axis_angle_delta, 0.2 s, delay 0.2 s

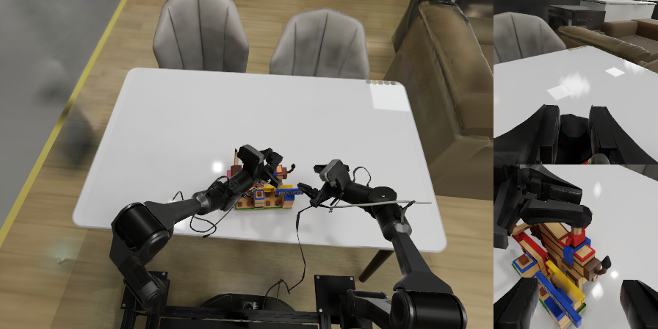R 310 -142 203, 52 68 -52, 79 -62 -3, 61. L 383 -35 195, 76 -62 -20, -63 -78 1, 20. Camera -101 13 960, 51 4 -86, 7 -100 0

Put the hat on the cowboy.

right gripper: 6.1
left position: 0.0 -0.2 -0.7; rotation: 0.89 0.30 -0.33 0.9; gripper: 0.0
